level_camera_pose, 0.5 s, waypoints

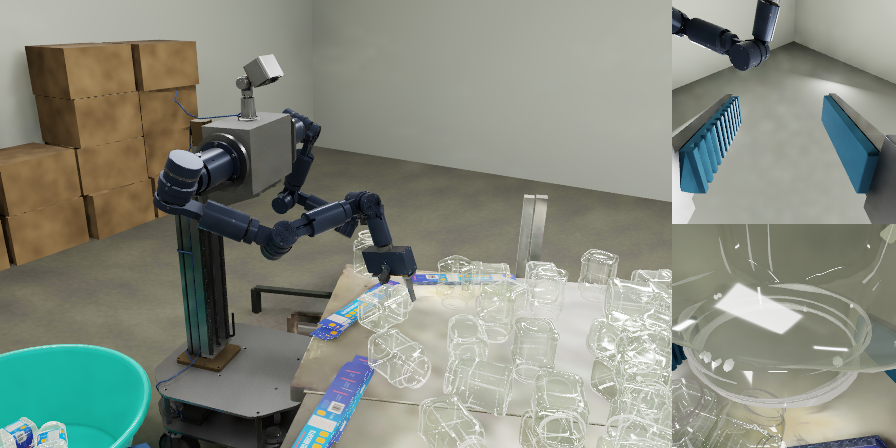R 195 820 1609, 31 95 -6, -70 27 67, 88. L 114 684 2030, 13 -38 -92, 99 1 14, 47. Camera 909, 0 34 94, 100 0 0
R549705652531595494430527567088 L529671758513462408599501514047

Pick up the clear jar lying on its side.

R549698652531595495431527567048 L529671758513462408599501514046
